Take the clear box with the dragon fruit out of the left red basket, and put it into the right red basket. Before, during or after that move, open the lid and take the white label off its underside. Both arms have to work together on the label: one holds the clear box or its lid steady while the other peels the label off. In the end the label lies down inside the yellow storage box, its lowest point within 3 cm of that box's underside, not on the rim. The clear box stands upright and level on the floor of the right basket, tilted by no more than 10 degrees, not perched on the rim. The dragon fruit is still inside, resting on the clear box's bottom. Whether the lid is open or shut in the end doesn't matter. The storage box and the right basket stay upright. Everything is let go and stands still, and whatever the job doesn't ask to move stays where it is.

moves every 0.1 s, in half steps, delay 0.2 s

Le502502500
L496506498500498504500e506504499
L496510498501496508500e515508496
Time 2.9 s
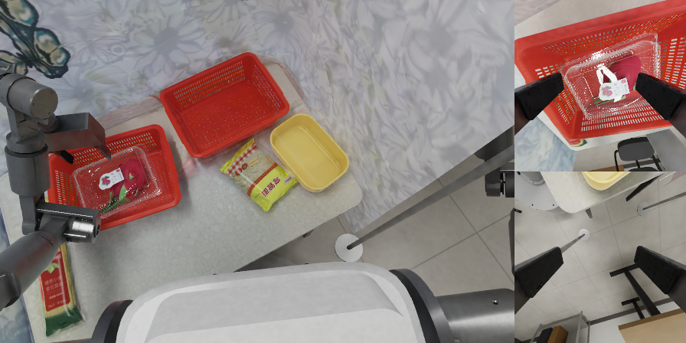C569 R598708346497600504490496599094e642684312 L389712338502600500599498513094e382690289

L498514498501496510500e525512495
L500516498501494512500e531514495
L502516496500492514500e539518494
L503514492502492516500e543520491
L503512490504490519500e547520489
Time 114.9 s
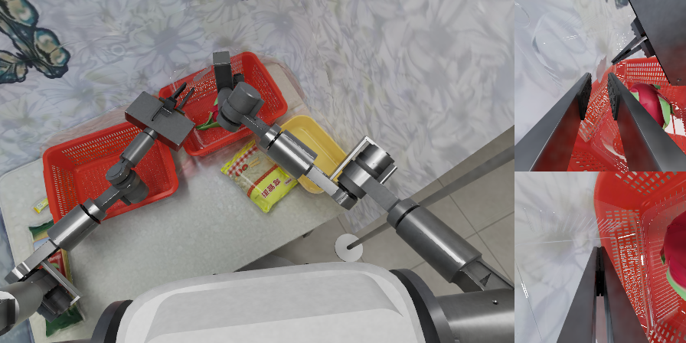C569 R476714415488550586507587451000e552680306 L452709394545516588584525453020e370706261

L508496521
L503496506
hold
hold
hold
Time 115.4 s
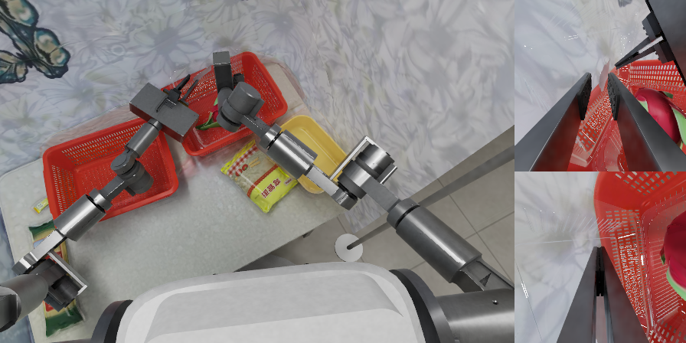C569 R476714415488550586507587451000e552680306 L454708400545516588584525453020e373705266

L504502504
L507504509
L509504511
L509502511
L509502511
L509504511
L505502507
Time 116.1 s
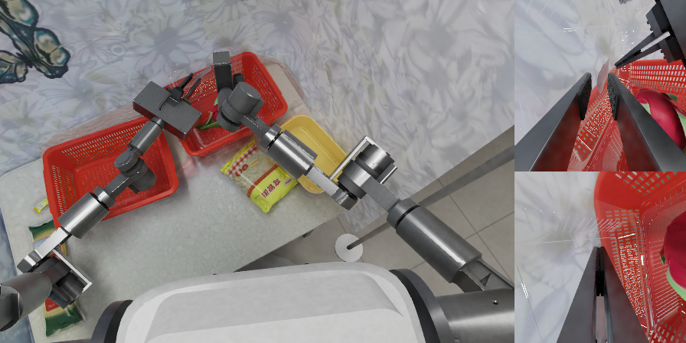C569 R476714415488550586507587451000e552680306 L456710402545516588585524453020e375705267

hold
hold
hold
L506502503
L509502505
L508500503500500500493
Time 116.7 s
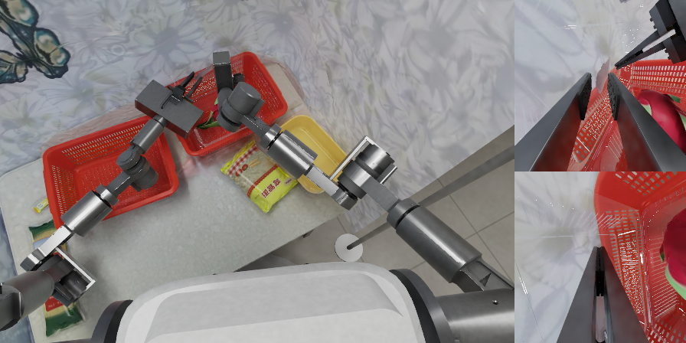C569 R476714415488550586507587451000e552680306 L457710403545516588585524453020e377705268

L502500502500500500493
L500500500500500500490
L500500500500500500491
L500500500500500500495
hold
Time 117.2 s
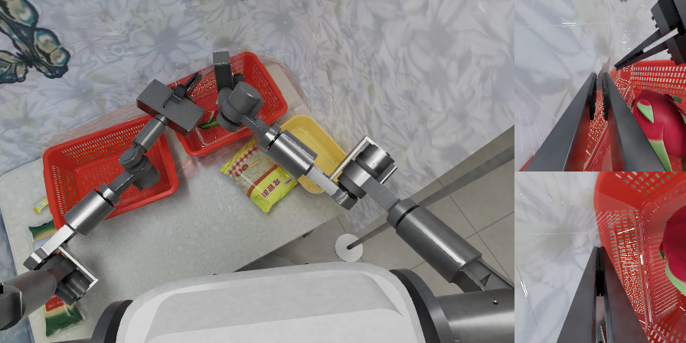C569 R476714415488550586507587451000e552680306 L458710404545516588585524453006e378705269

hold
hold
hold
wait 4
L504502496498508502497
L507502495498514502497
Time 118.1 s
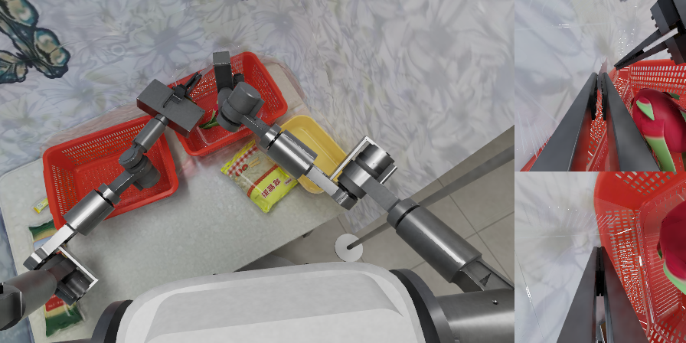C569 R476714415488550586507587451000e552680306 L458710404545516588585525453004e378705269

R500498502 L507500493500516502498
R498498502 L507498493502516502498
R498500502 L509498493502518502498
L509500491500518502498
L507500495500510502499
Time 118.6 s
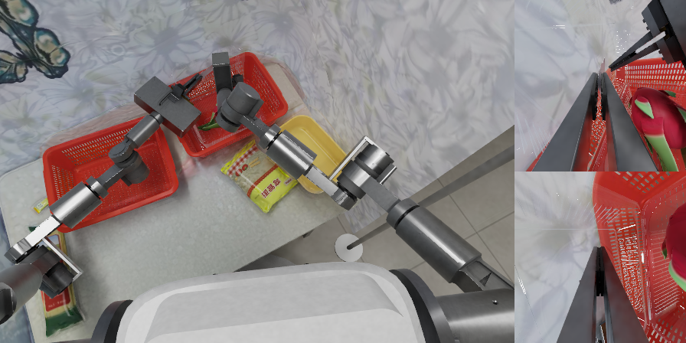C569 R475714415488550586507586450000e552680306 L459711403554517582578524443003e370699273

L504500498
hold
hold
hold
L499498490
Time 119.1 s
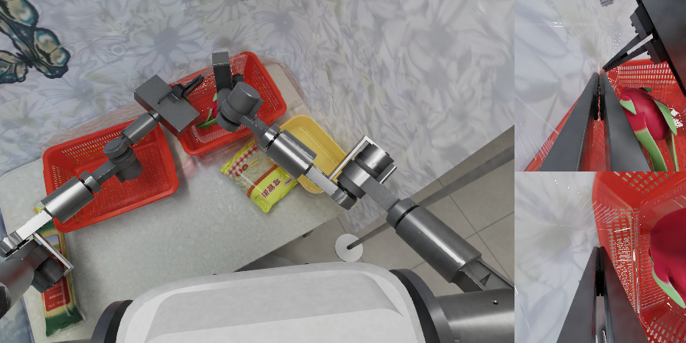C569 R475714415488550586507586450000e552680306 L460711402560518578575524438000e366696275

L498496482
L498496480
L500496478
R504500504 L502498484
R506500505 L505500489
R506500505 L505500491
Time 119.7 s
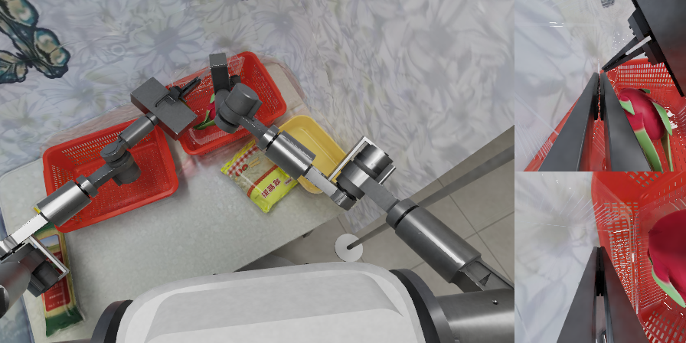C569 R473714414486550585507586450000e551680306 L458710400558518579575524439001e364696274

R506498505 L505498491
R508498505 L505498491
R508500505 L507500491
R506500505 L507500493
R506500505 L507498493
R508500505 L505498492
R508498505 L505498492
R508500505 L505500492
R508500505 L507500493
R506500505 L507498493
R503498508 L507498493502506500500
R503498512 L507500491502508500500
R502498516 L509500491500508500500
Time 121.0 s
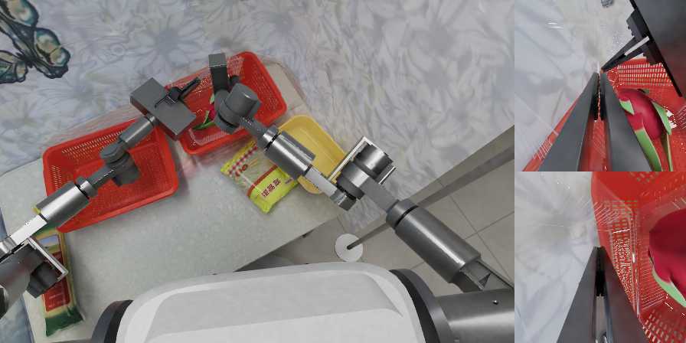C569 R472714414486550585507586450000e551680305 L458710400558518579575524439001e363696273

R502498518 L509498489500508500500
R502498520 L510498487502508502500
R502498522 L510498487502508502500
R504498523 L508498485
R504498523 L508500485
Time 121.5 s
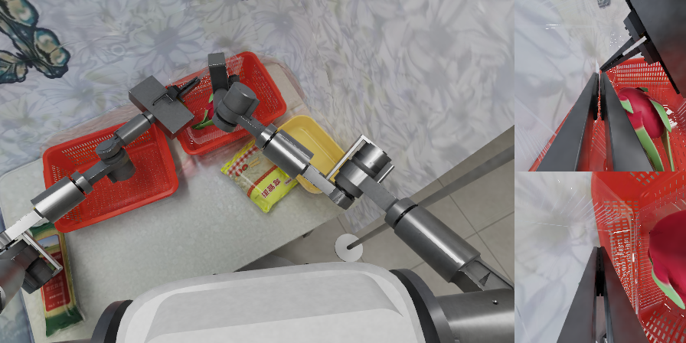C569 R472714414487551585507586450000e550678306 L458710400562519576572525436002e361693275

R504500521 L508500485
R504500521 L508500485
R504498521 L508500485
R504498521 L508498485
R504500521 L508498485
R504498521 L508500485
R504498521 L510500487
R506500521 L510498487
R504498521 L508498485
R504498521 L508500487
R506498521 L510500485
R506498521 L512500483
R504498519 L514500481
R504498521 L515500477
R504498519 L517500476
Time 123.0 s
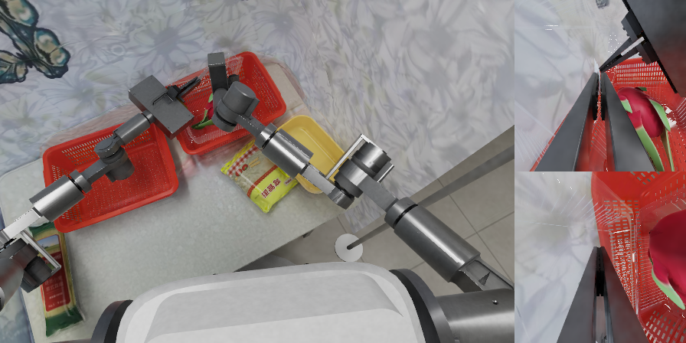C569 R472714414487551585507586449000e550678306 L458710400562519576572525435002e361692276

R504498519 L517502472
R504498519 L517502470
R502498518 L517500470
R502498518 L515500470
R502498518 L513500469
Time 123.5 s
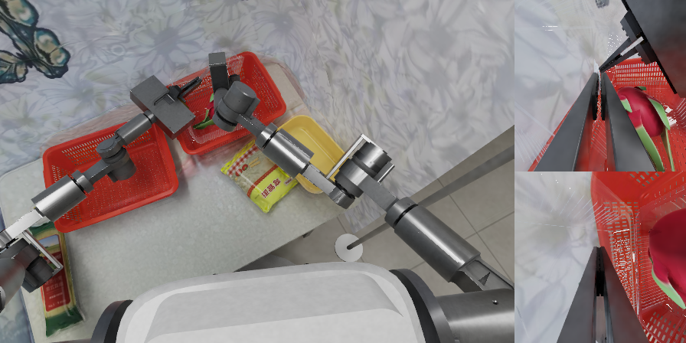C569 R473714415487551585507586449000e550678306 L459710400562519576572525435002e362693276

R500498518 L513500469
R500498516 L513500471
R502498518 L513500469
R502496518 L513500469
R500496516 L513498471
R502498516 L513498469
R502496516 L513498471
R502496516 L511500471
R502498516 L513498471
R502496518 L513498471
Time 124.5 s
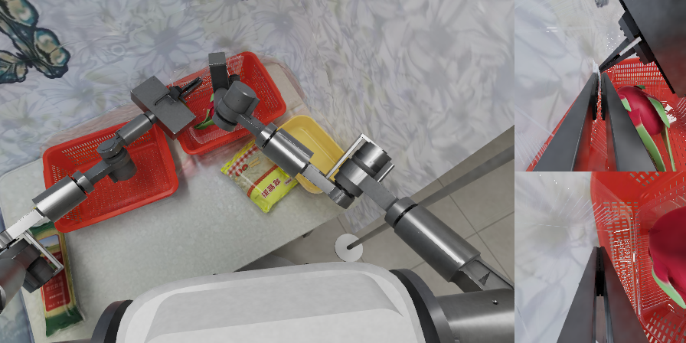C569 R473715415487551585507586449000e550678306 L459711400562519576572525435003e362693276

R502496518 L511500473
R502496516 L511500473
R502498518 L511498473
R502498518 L511498473
R502496518 L513500473
R502496518 L511498473
R502498518 L511498473
R502498518 L511498473
R502496518 L511498475
R502496518 L511500475
R502498518 L511500475
R502496518 L511498475500502498506
R502496520 L511498475
R502496518 L511500477
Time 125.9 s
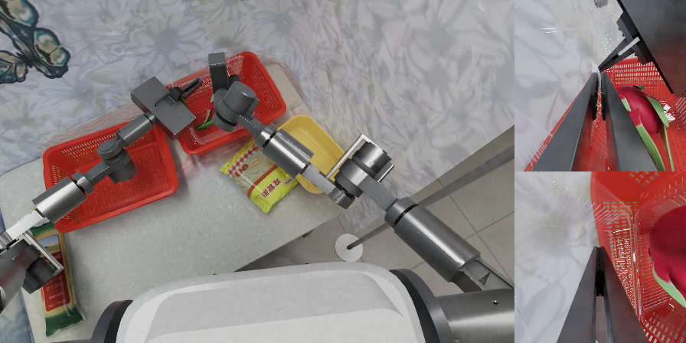C569 R472714415487551585507586449000e550678306 L460711399562519576572525435004e362693275

R503498510 L505500489500502500506
R505498507 L505502492
L502502498500500500506
hold
L500500500500500500506
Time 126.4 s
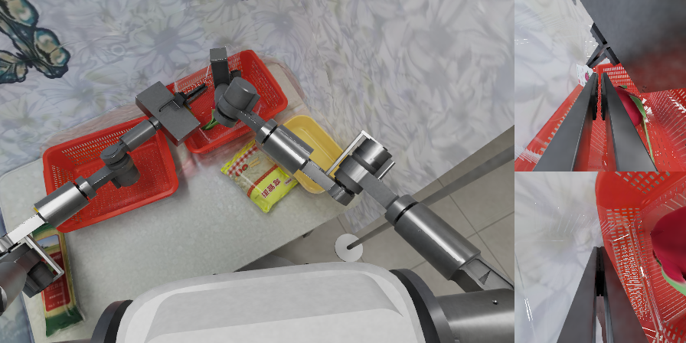C569 R474713418488550586507587451000e549676307 L464710395565518574570525433002e362695274

hold
hold
hold
hold
hold
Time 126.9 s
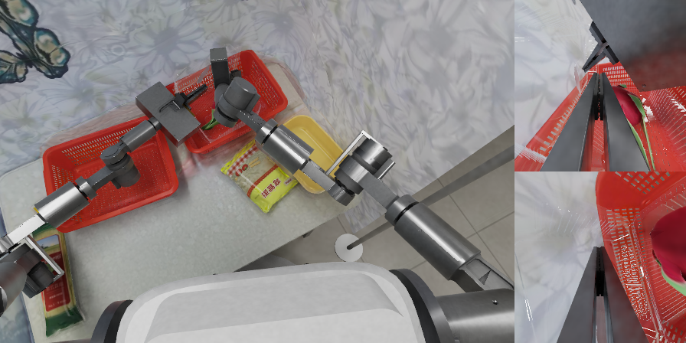C569 R474713418488550586507587451000e550676307 L464711394565518574570525433000e362695273

hold
L487498490502486498514
L472498483504472496507
L472504483502468496500
L473502487502466496500
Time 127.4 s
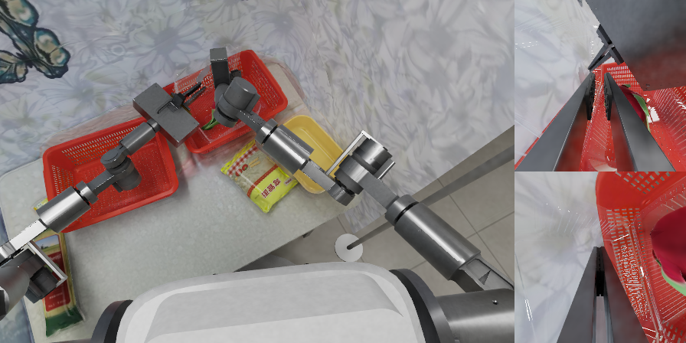C569 R474713418488550586507587451000e550676307 L461710394559516579575526439009e365699269

L482498500505468494506e597560438
L490498513505472494506
L494494521502474496505
L497492526502474496500
L498496516502486498500e576514484
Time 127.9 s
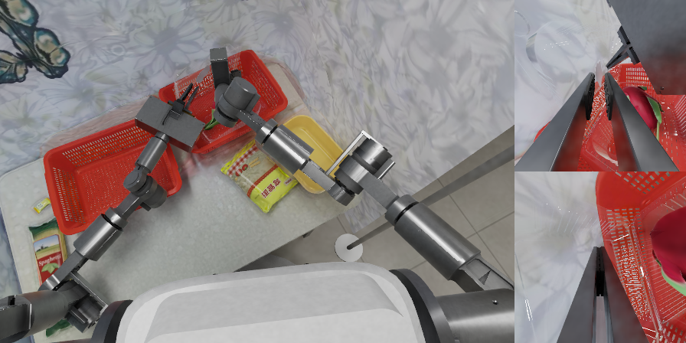C569 R474713418488550586507587451000e550676307 L456708394535511593590524463012e386714254

L502502502
hold
hold
hold
L503506510
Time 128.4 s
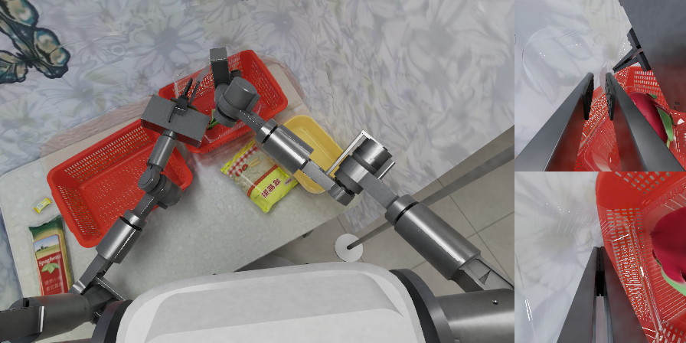C569 R474713418488550586507587451000e550676307 L456707396527509596593524471014e400717251

L506512521
L508510521
L508510519
L508508517
L508506517
L508506517
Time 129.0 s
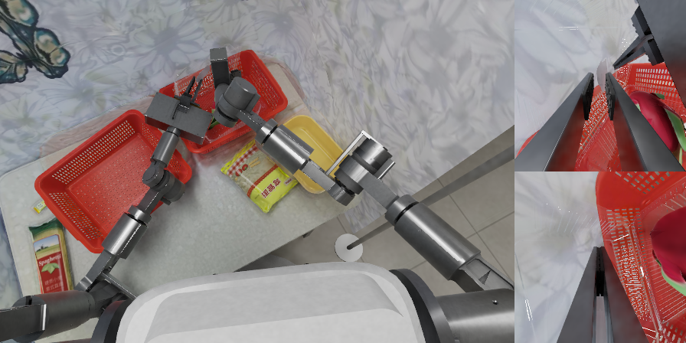C569 R474713418488550586507587451000e550676307 L457711401527510596593524471014e404717253

L510504517
L505502511
hold
hold
hold
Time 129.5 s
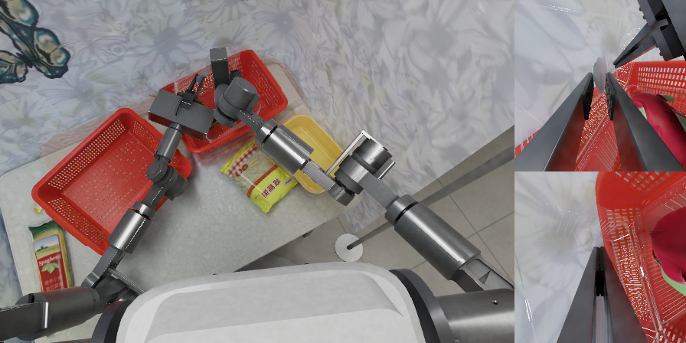C569 R474713418488550586507587451000e550676307 L459712404527510596593524472014e407716256

L506496499500504500500
L512494499498510502500
L514492502498512504500
L510494501500512504500
L506496501500508502494
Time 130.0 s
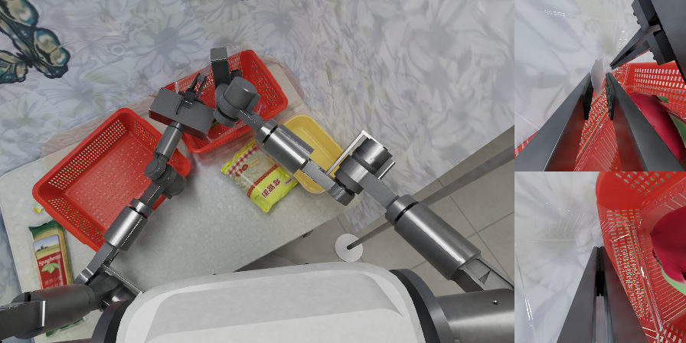C569 R474713418489550586507587451000e550676307 L461712404531511594592523467014e403715258

L500498500500502500494
hold
hold
hold
hold
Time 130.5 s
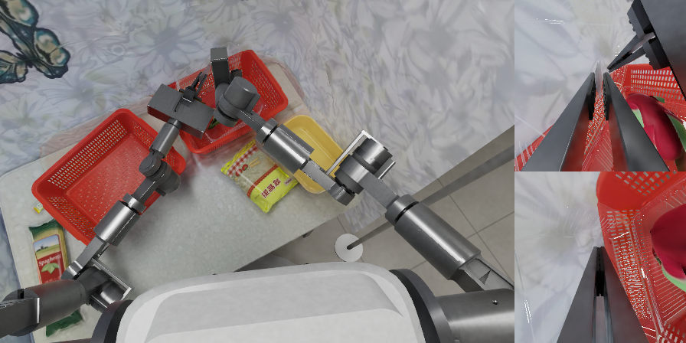C569 R474713418489550586507587451000e550676307 L461710405535512593590524464008e397713261

L502498500500500500495
L502498500500500500495
hold
hold
hold
hold
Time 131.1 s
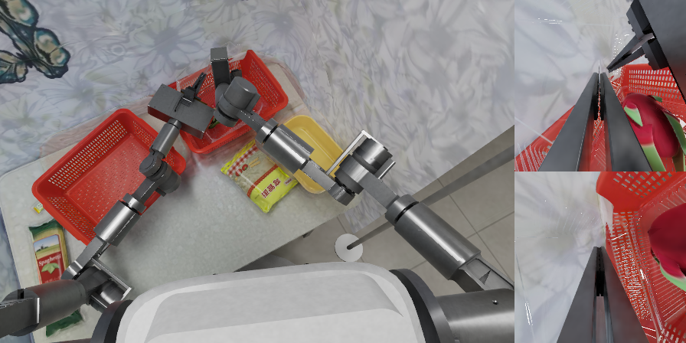C569 R474713418489550586507587451000e550676307 L462710405535512593590524463001e396713262

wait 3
L502502498500504500500
L505502494500508500500
L505500494500510502500
L507500493500510502500
L509500493500510502500
L511500493500510500500
L507500495500506500500
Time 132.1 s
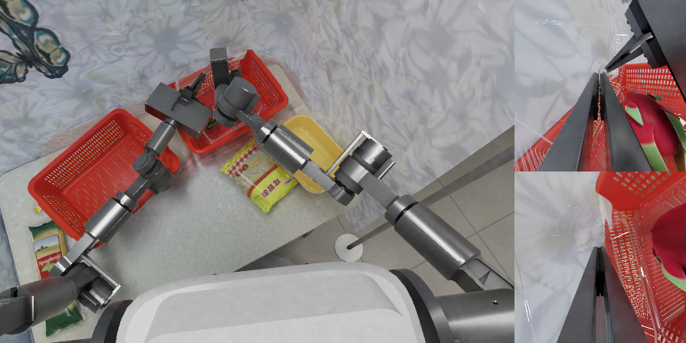C569 R474713418488550586507587451000e550676307 L461710404540513591587525458001e390711264

L504500496
L506500497
L506500497
L506500497
L504500496
L504502496
L506502497
L506500497
L504500498
L504500498
L506500497
L506500497
L509500495500506500500
L511500491500510500500
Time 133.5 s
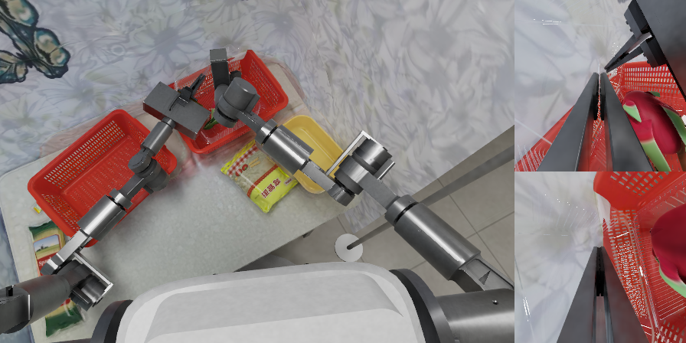C569 R474714418488550586507586450000e549676307 L461711404542513590586526456001e386709265

L509500491500512502500
L511502489500512502500
L511502489500510500500
L513500489500510500500
R500496504 L513500489500508500499
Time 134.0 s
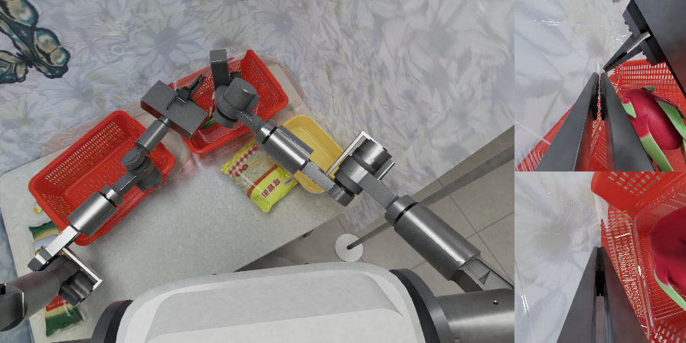C569 R474715417488551585507586449000e549677307 L461712403548514587583527450002e380706268

R500496502 L511498491
R500496502 L509498495
R500496504 L509498495
R500496504 L509498495
R500496502 L509498495
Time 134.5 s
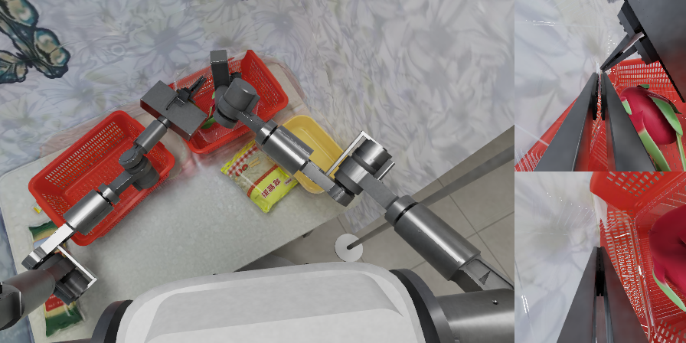C569 R474715417489551585507586449000e549677307 L462712402550515585581527448003e377705269

R500496502 L509498495
R500498504 L509498495
R500496504 L509500495
R500496502 L509498495
R498496502 L509498495
R500496504 L509498495
R500496504 L509498495
R500496502 L509498495
R500494502 L509498495506504505499
R500492504 L509498495509504513499
R500492504 L509496495510506515499
R500492502 L507496495512506515499
R500492502 L509498495510506517499
R500492502 L509498495512506519499
R500492504 L509496495514506520499
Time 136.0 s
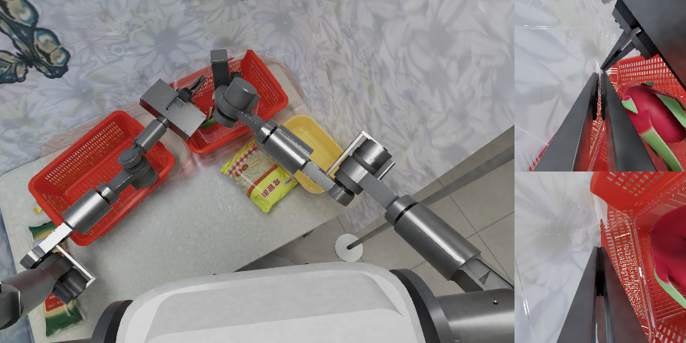C569 R474714417489551585505586449000e550677307 L461711403550515585577537448003e376704269

R498492504 L511498493512506517499
R498492504 L509498493507504511499
R500494504 L509498495504504504499
R500494502 L511500495
R500494502 L511500493
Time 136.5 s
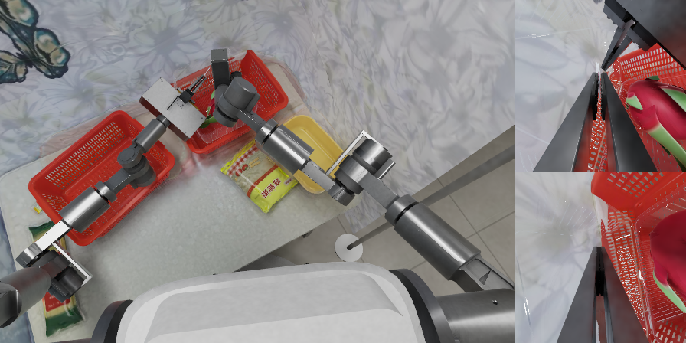C569 R474714417489552585506586449000e550676307 L461711403550515585571550450003e375703271

R500496504 L511500493
R498496504 L509500493
R498494504 L509500493
R498494502 L511500493
R498496502 L511498495
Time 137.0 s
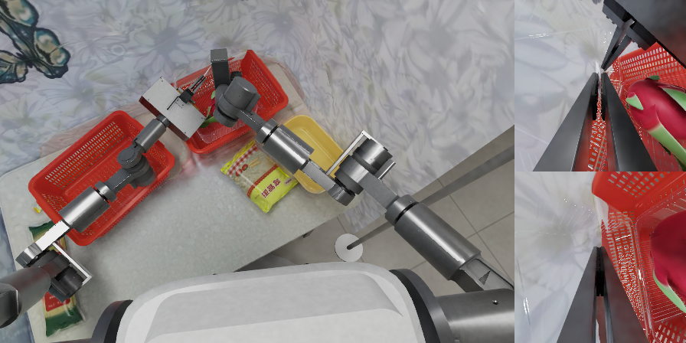C569 R474714417489551585506586449000e550676307 L461711403550515585570550450003e375703271

R500496504 L509500495
R500494504 L509500493
R498494502 L511500493
R498496502 L511500495
R498494504 L513498491502506502498
R500492504 L513498487502510502498
R498492502 L514500485502512502498
R498492502 L516500486502514502498
R500492504 L518498484500514500498
R498492504 L518498482500512500498
R498492504 L518500482500510500498
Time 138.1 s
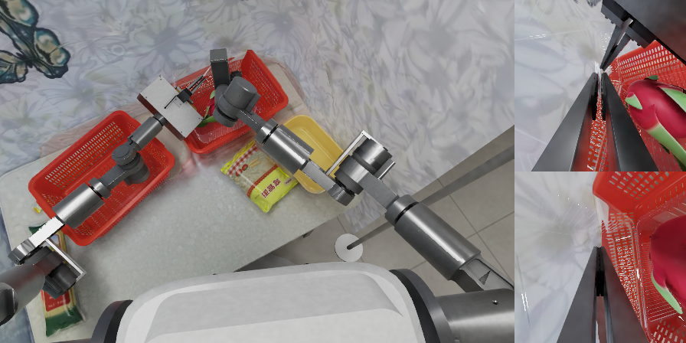C569 R474714417489552585508586449000e550676307 L461711403555515582567551446004e371701272

R498494504 L516500484500506500497
R498494504 L516498484
R497490506 L518502484
R498496502 L504500496
hold
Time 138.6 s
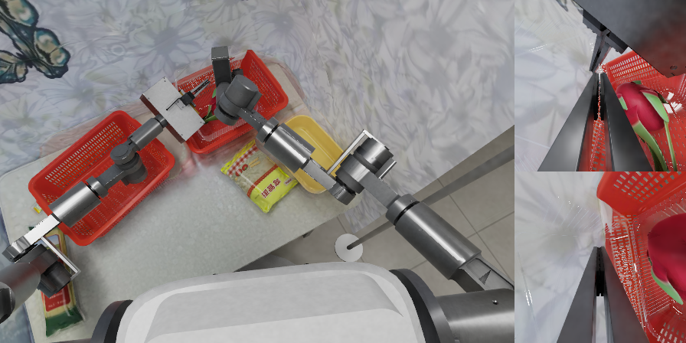C569 R475712418489550586508586450000e550676308 L465711399561516578562552441001e369699273

hold
hold
L490490479
L479482457
R508478479 L469484450
R519458458 L469482450
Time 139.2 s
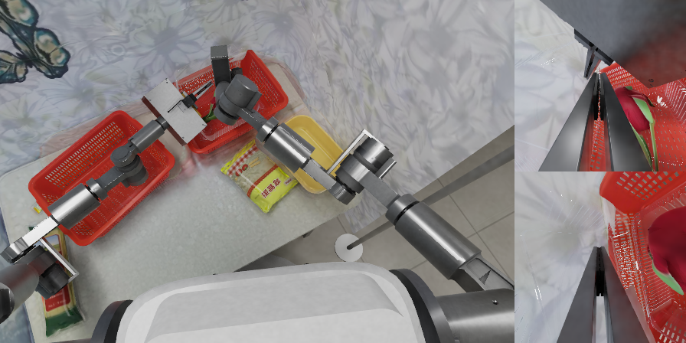C569 R475711419489550586507587451000e550677308 L467708395562514577562552441000e367699272

R525446458 L481480450500502502500
R526440469 L490480449502502504500
R524420487494500499500 L508476447504512519500
R522404504490500499500 L526474445504520533500
R521390512490502499500e481444530 L540474448506522537500
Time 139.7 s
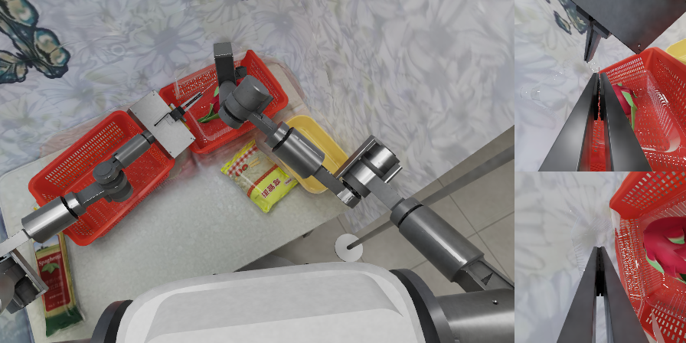C569 R479698410488551585507586450000e554680308 L463703381563516576558554439000e355694268

R521388514490502499500e477436530 L550478451506522537500e511482531
R519386514492500501500 L574496454502524536500
R521390514492500499500 L591510458501528542500
R511436507 L596514468503528543500
R498486498 L604518469503528543500e618524559
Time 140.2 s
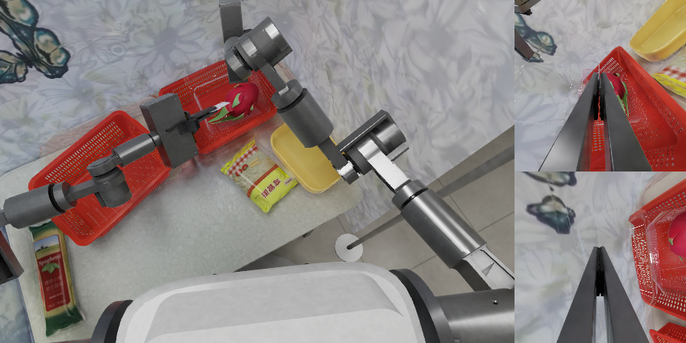C569 R486669413490559580508581442000e551666316 L475700369568537563520574435000e353682280

L606524472505528543500e633524555
L604526473504526539500
L606530474504522533500
L605532476505518529500e646530508
L606540474503516527500e650530495
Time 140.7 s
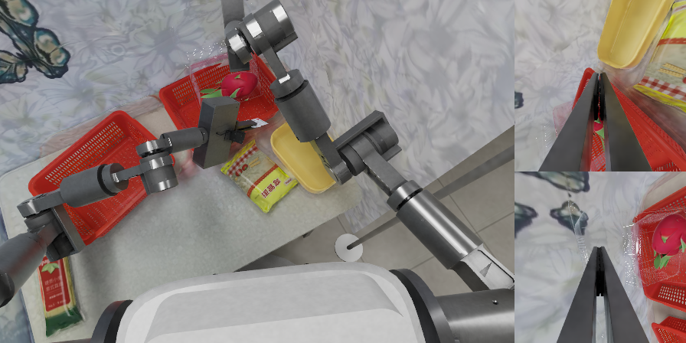C569 R486664414490560579508580441000e546662314 L502707361562561549473575440000e384686294

L603540475503516525500
L603542475503518527500
L603540475503518527500e645500478
L562520483500510514500e589502480
L521498490
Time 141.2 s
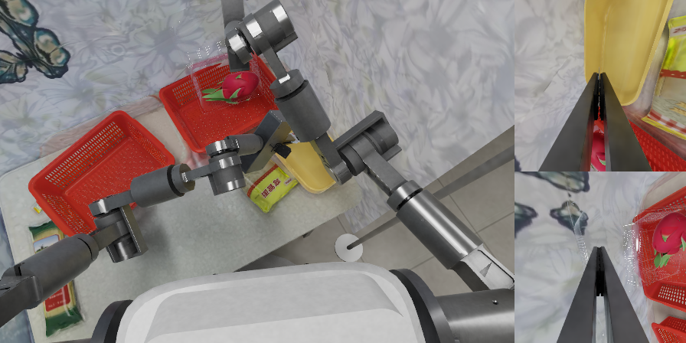C569 R486664414490560579508580441000e546662314 L529718355552574542445567450000e418690295

hold
hold
hold
L509524507
L519548512
L519556510e535530458
